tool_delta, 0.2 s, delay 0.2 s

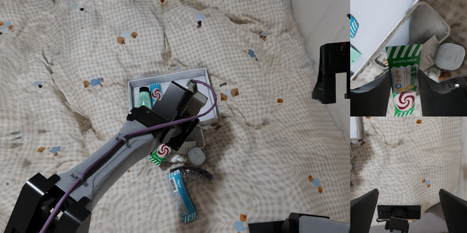R 312 471 234, -4 87 48, 100 -1 9, 87. L -13 726 218, 28 91 30, 77 -3 -63, 37. Camera 810, -2 93 36, 100 2 0

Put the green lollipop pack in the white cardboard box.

R500500500 L581414515524493444463
